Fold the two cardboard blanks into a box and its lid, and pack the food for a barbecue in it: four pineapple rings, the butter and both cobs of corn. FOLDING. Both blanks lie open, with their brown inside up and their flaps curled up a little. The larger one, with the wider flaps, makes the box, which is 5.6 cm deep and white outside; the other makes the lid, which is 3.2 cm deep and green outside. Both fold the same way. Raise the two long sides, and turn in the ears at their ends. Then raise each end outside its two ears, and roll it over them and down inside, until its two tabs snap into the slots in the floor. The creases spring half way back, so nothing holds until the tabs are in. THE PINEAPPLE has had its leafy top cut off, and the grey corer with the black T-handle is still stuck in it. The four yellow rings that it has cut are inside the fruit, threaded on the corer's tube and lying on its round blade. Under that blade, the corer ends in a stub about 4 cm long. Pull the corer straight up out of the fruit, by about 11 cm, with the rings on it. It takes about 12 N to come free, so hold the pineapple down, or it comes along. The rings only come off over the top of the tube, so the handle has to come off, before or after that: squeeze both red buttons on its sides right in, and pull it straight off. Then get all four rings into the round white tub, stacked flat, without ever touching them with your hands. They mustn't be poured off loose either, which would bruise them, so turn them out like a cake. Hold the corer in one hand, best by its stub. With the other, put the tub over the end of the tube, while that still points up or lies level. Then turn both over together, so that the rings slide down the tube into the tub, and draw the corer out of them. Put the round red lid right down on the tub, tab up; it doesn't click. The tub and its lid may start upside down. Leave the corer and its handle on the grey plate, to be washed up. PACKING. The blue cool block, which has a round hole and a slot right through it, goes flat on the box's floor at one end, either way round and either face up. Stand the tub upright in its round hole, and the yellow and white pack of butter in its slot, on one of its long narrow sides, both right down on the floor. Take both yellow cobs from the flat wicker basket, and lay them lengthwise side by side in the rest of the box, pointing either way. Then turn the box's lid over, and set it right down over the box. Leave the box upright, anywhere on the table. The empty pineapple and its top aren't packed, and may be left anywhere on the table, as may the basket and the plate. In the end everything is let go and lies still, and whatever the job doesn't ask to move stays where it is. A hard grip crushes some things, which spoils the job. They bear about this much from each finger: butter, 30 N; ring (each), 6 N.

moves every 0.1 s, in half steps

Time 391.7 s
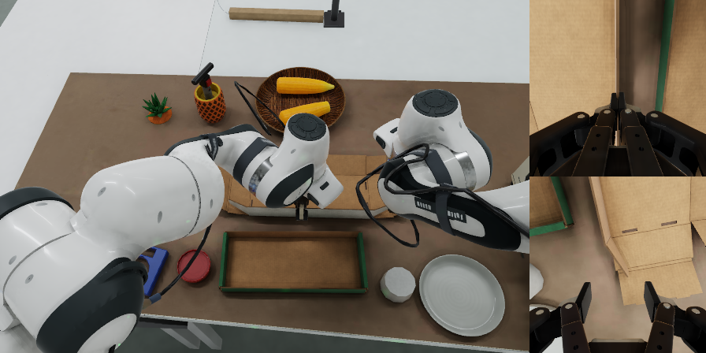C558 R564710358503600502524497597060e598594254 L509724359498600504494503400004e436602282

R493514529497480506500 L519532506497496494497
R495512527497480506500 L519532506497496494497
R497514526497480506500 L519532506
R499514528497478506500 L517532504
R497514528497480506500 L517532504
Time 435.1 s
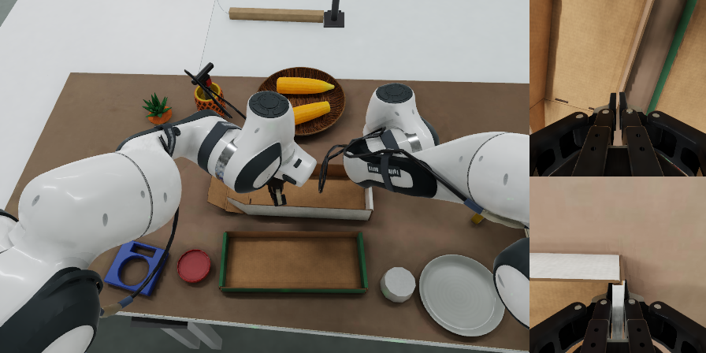C558 R555732381499600499600501494009e585607282 L494712363499600503520504402006e426597276

R509522509503500490491 L458482478496444496495
R509522509502500482491 L458484480496444496500
R509522509502500482491 L458486480496444496500
R509522509502502484491 L458486482496444496500
R509522509501502488491 L458490482498442496500
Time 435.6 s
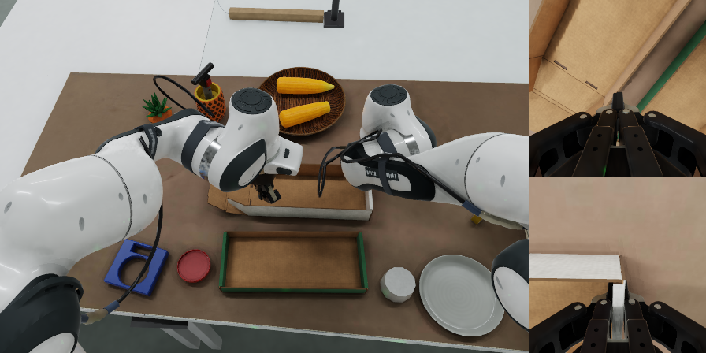C558 R555732381503600500600497495009e584607281 L486710362499600502555503417000e422595273

R509522509499502488491 L458492482498442496500
R509522509499502490491 L458496482498444496500
R509522509499502490491 L458498482498444496500
R509522509499502490491 L458502484498444496500
R509522509499502490491 L458504486498444496500
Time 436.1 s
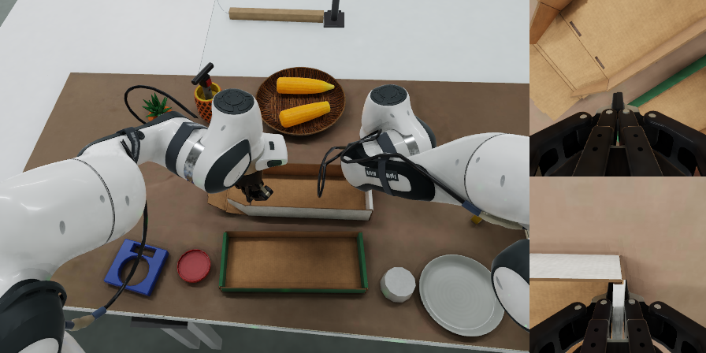C558 R555732381503600500600497495009e584607281 L479710361498600501579502438000e419594270

R509522509499502490491 L460506486500444496500
R509522509499502490491 L461510488500442496500
R509522509499502490491 L465512489502446496500
R509522509499502490491 L469512493502452496500
R509522509499502490491 L475510494502460496500
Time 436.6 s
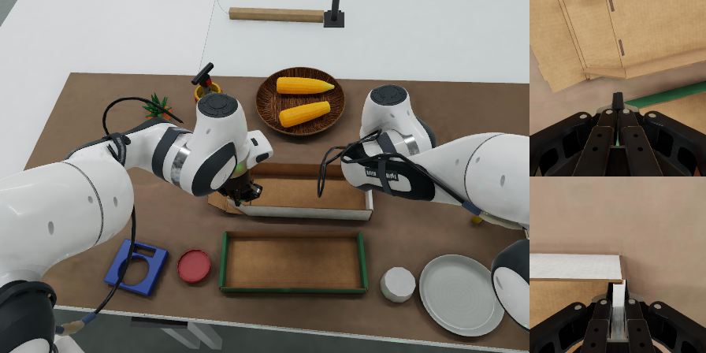C558 R555732381503600500600497495009e584607281 L471713360498600499596502471000e416594269

R509522509499502490491 L485506495504472496500
R509522509499502490491 L490504497504476496500
R509522509499502490491 L490504497504478496500
R509522509499502490491 L488504497504476496500
R509522509499502490491 L486506497504474496500
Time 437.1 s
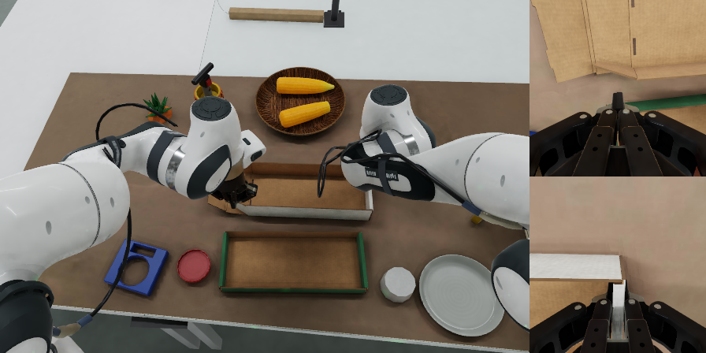C558 R555732381503600500600497495009e584607281 L468714360498600498599502486000e416594269

R509522509499502490491 L486504497504476496500
R509522509499502490491 L492502497504484496500
R509522509499502490491 L496498498504490496500
R509522509499502490491 L500496498504494496500
R509522509499502490491 L502496500504496496500
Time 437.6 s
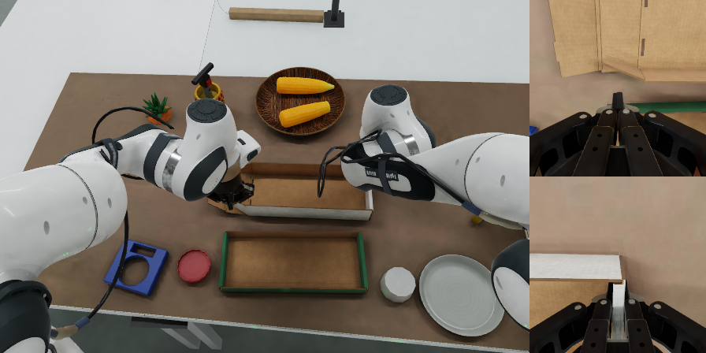C558 R555732381503600500600497495009e584607281 L466715359498600498600502493000e415594268

R509522509499502490491 L502496500
R509522509499502490491
R509522509499502490491
R509522509499502490491 L502498498
R509522509499502490491 L504498498
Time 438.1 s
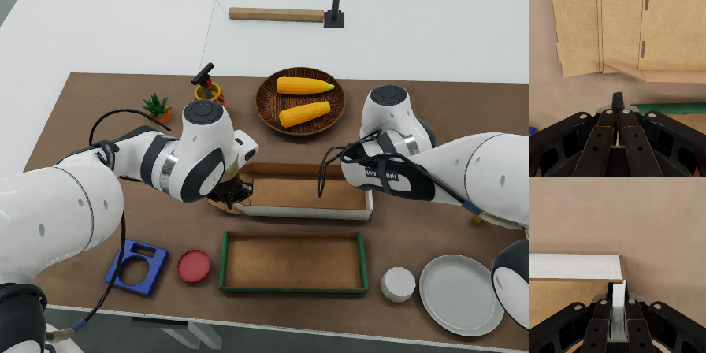C558 R555732381503600500600497495009e584607281 L466715360500600500600500494001e414593267

R509522509499502490491 L504500498
R509522509499502490491 L506500497
R509522509499502490491 L506502497
R509522509499502490491 L504502500
R509522509499502490491
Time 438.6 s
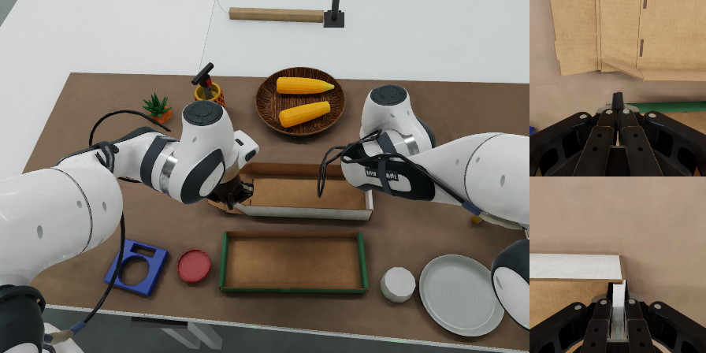C558 R555732381503600500600497495009e584607281 L467715359500600500600500494000e414593267

R509522509499502490491
R509522509499502490491
R509522509499502490491 L496530502
R509522509499502490491 L490560503500504500500
R509522509499502490491 L491570515
R509522509499502490491 L493570531498506502500
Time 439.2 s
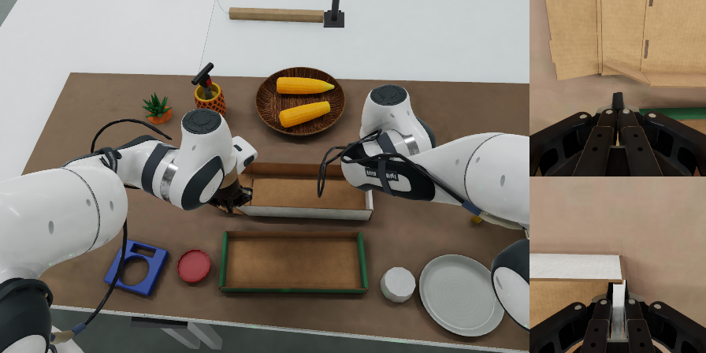C558 R555732381503600500600497495009e584607281 L466721359501600501600499495000e416594269

R509522509499502490491 L505548548498506502500
R509522509499502490491 L516528561
R509522509499502490491 L533512567
R509522509499502490491 L545506566
R509522509499502490491 L525470572
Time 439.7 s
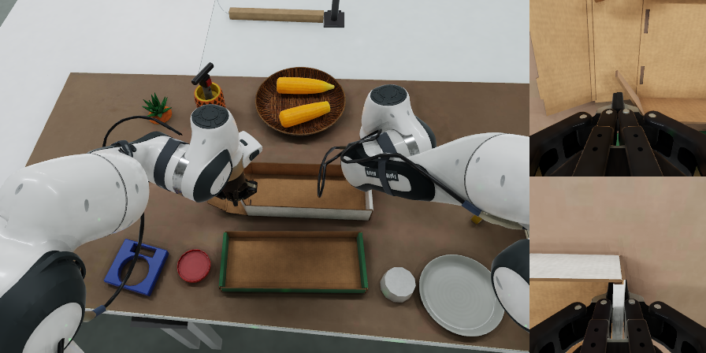C558 R555732381503600500600497495009e584607281 L469724368501600502600499495000e421596277

R509522509499502490491 L504434578496506502500
R509522509499502490491 L493438591494504503500
R509522509499502490491 L488458600494504503500
R509522509499502490491 L490486603494504503500
R509522509499502490491 L494510581492506503500
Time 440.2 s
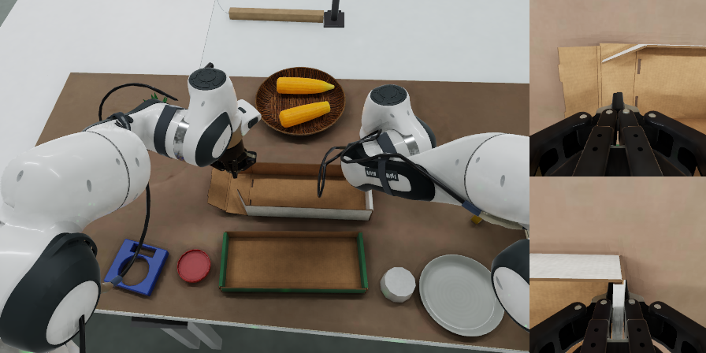C558 R555732381503600500600497495009e584607281 L468714383501600503600499495001e424598282

R509522509499502490491 L498518583492506503500
R509522509499502490491 L499518589492506503500
R509522509499502490491 L498514601492504503500
R509522509499502490491 L496512583492504503500
R509522509499502490491 L497540555494504503500
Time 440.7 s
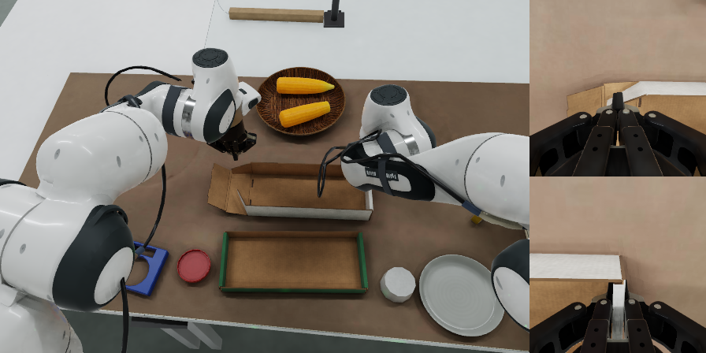C558 R555732381503600500600497495009e584607281 L468716397501600502600499495000e429603292

R509522509499502490491 L499568526494506503500
R509522509499502490491 L499568494494506503500
R509522509499502490491 L500558478496506502500
R509522509499502490491 L508536459
R509522509499502490491 L513518446
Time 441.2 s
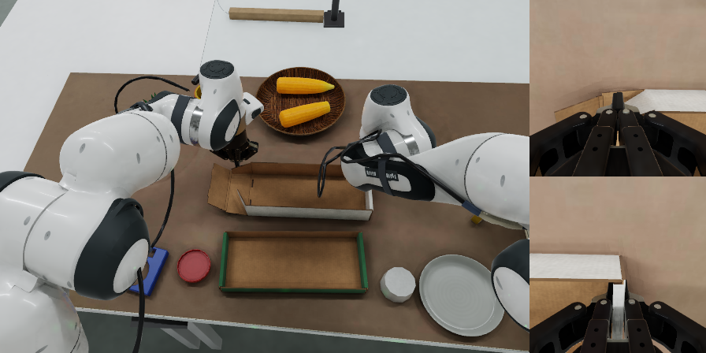C558 R555732381503600500600497495009e584607281 L468725396499600500600501494000e431606295

R509522509499502490491 L524506443
R509522509499502490491 L530500441
R509522509499502490491 L508458445
R509522509499502490491 L485422451
R509522509499502490491 L448416459497500490500
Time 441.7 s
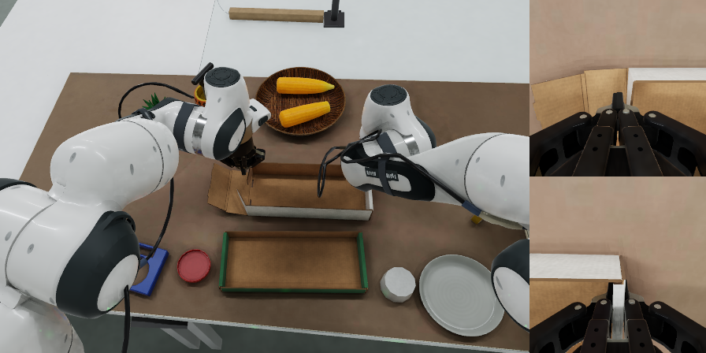C558 R555732381503600500600497495009e584607281 L473723389501600501600499493000e430603291

R509522509499502490491 L418424460496500484500
R509522509499502490491 L414450464494502482500
R509522509499502490491 L408474463493504475500
R509522509499502490491 L416488464493506473500
R509522509499502490491 L422494468495506472500
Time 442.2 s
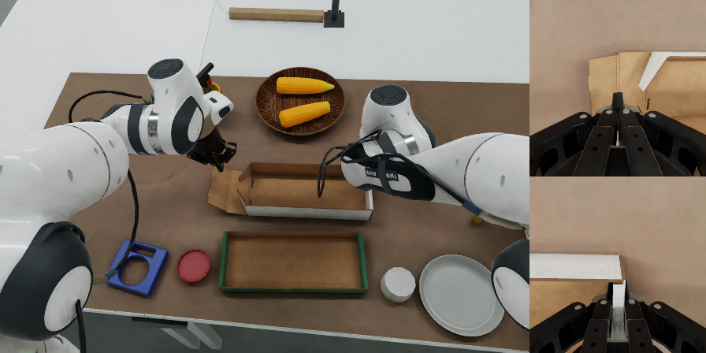C558 R555732381503600500600497495009e584607281 L459712386514599500599486495000e420597282

R509522509499502490491 L445496475496506480500
R509522509499502490491 L458496478498506484500
R509522509499502490491 L466496481498506484500
R509522509499502490491 L468496483499506486500
R509522509499502490491 L466496485499506486500
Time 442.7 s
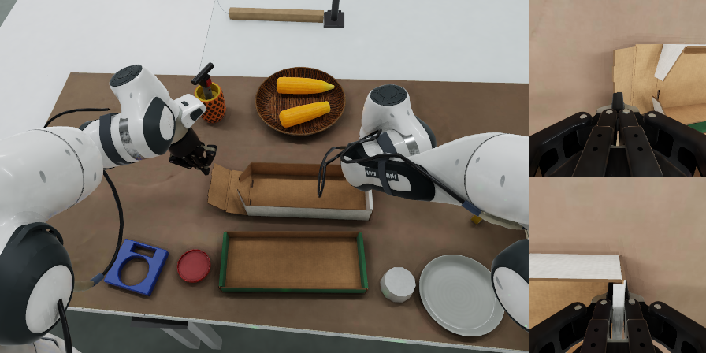C558 R555732381503600500600497495009e584607281 L449712384526597499596474495001e415596279

R509522509499502490491 L470494485499506488500
R509522509499502490491 L476494484497506490500
R509522509499502490491 L478494484497506490500
R509522509499502490491 L480494484497506490500
R509522509499502490491 L478494484497506490500
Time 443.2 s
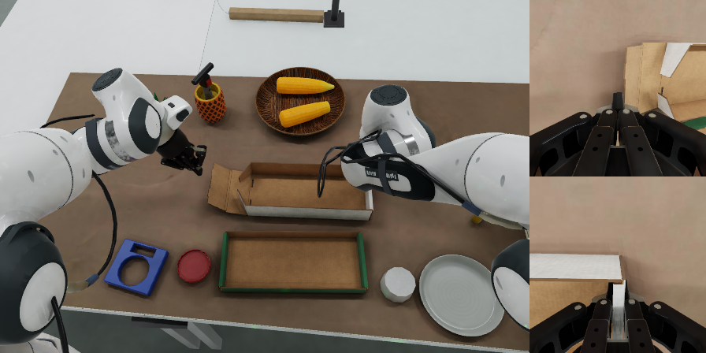C558 R555732381503600500600497495009e584607281 L445712383531595499595469495000e413595278

R509522509499502490491 L484494485497506492500
R509522509499502490491 L488494485497506494500
R509522509499502490491 L495494486498506496500
R509522509499502490491 L499494486496506496500
R509522509499502490491 L499494488496506496500
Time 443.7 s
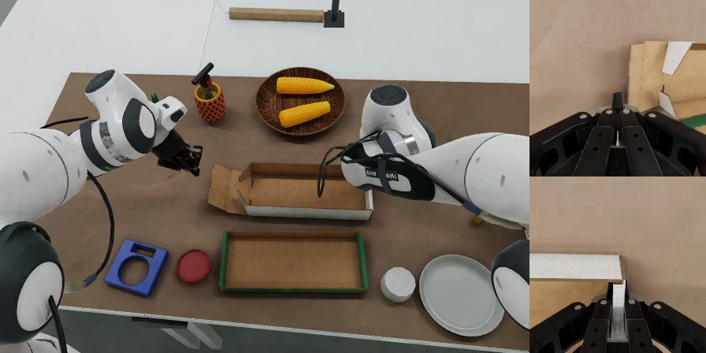C558 R555732381503600500600497495009e584607281 L444712383533594499594467495000e413595277

R509522509499502490491 L497494488496506498500
R509522509499502490491 L497494494
R509522509499502490491 L498496498
R509522509499502490491
R509522509499502490491
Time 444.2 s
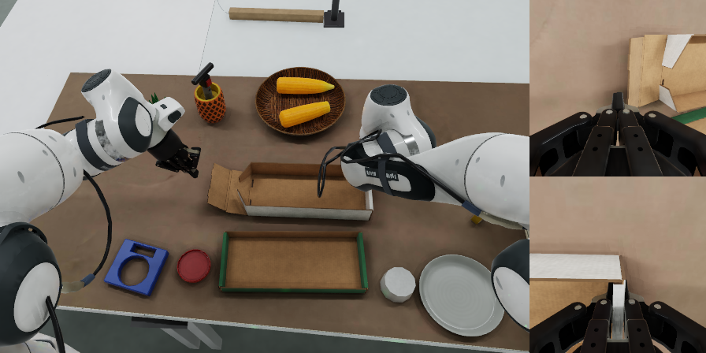C558 R555732381503600500600497495009e584607281 L443711381534594497594466493000e412595277

R509522509499502490491
R509522509499502490491
R509522509499502490491
R509522509499502490491
R509522509499502490491 L498504502
R509522509499502490491 L498504502
R509522509499502490491
R509522509499502490491
R509522509499502490491
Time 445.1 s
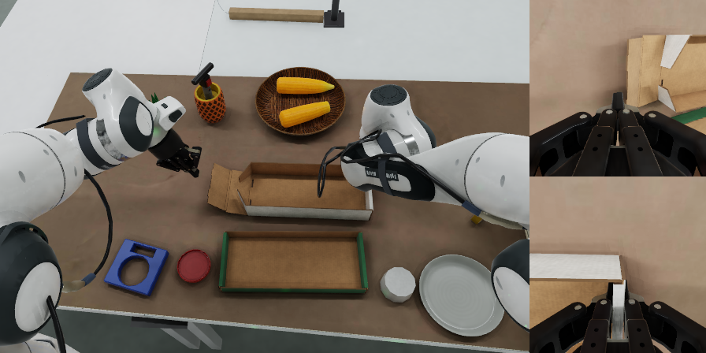C558 R555732381503600500600497495009e584607281 L444711381534594497594466493001e412595277

R509522509499502490491
R509522509499502490491
R509522509499502490491
R509522509499502490491
R509522509499502490491
R509522509499502490491 L500528498499498490500
R509522509499502490491 L500558498500498480500
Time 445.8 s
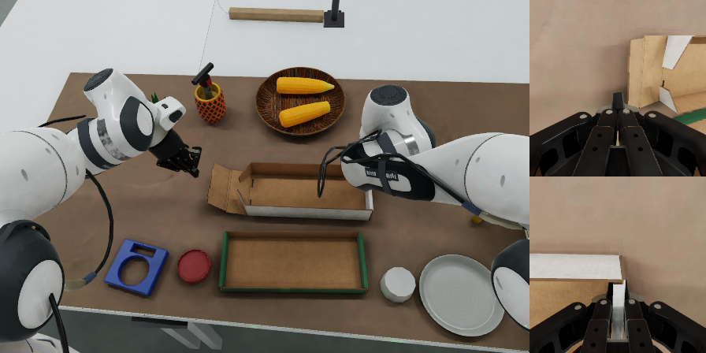C558 R555732381503600500600497495009e584607281 L444712382535594496593465493001e413596279

R509522509499502490491 L502558498500500480500
R509522509499502490491 L500576500500500476500
R509522509499502490491 L502584504501500472500
R509522509499502490491 L502566504504498476500
R509522509499502490491 L512554503502498482500
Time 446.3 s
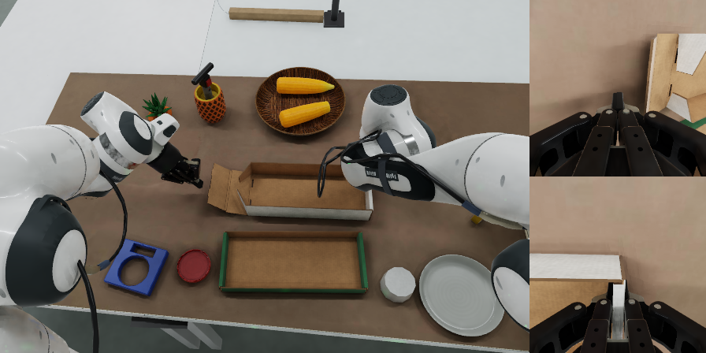C558 R555732381503600500600497495009e584607281 L444724381547588494588453494001e415598287

R509522509499502490491 L528538501505498485500
R509522509499502490491 L544510502505500487500
R509522509499502490491 L551490503505500491500
R509522509499502490491 L553478503506498495500
R509522509499502490491 L555472505506498495500
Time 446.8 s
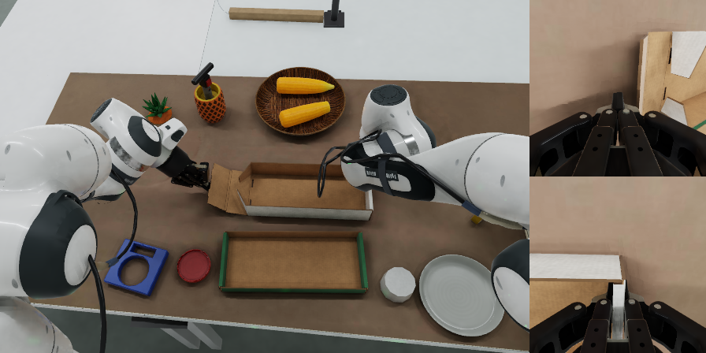C558 R555732381503600500600497495009e584607281 L450728380551586493585448493001e417600290

R509522509499502490491 L558474500504496496500
R509522509499502490491 L560478500504494496500
R509522509499502490491 L562486498504492498500
R509522509499502490491 L564492498506492497500
R509522509499502490491 L564490498506492497500
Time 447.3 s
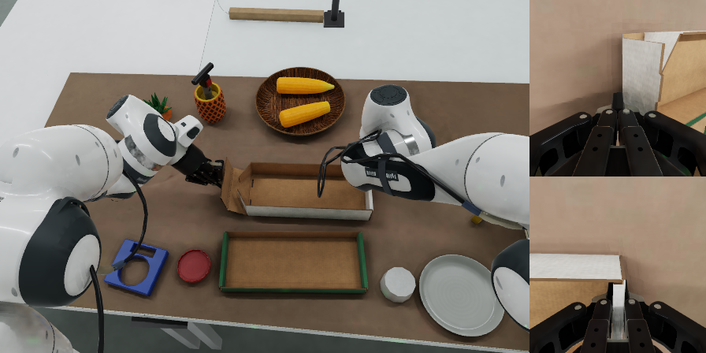C558 R555732381503600500600497495009e584607281 L461725380552585493585448492001e419600288

R509522509499502490491 L562486498504492498500
R509522509499502490491 L554480499504492498500
R509522509499502490491 L546474499504492498500
R509522509499502490491 L540466500504494498500
R509522509499502490491 L534462501504494498500
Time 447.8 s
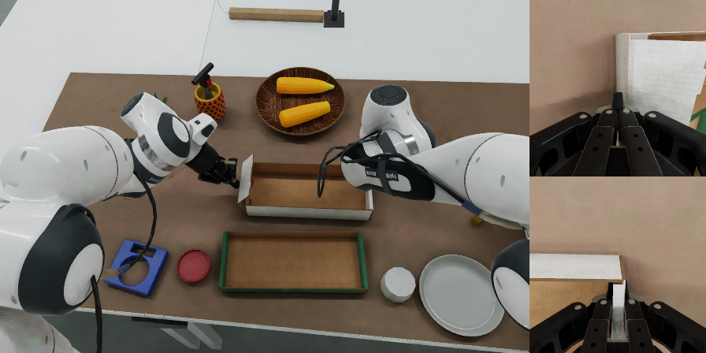C558 R555732381503600500600497495009e584607281 L469723379552585493585448493000e421599287

R509522509499502490491 L530460499504494496514
R509522509499502490491 L528460497504494496506
R509522509499502490491 L530476495503494494524
R509522509499502490491 L533490493501496490512
R509522509499502490491 L535506492501496490537
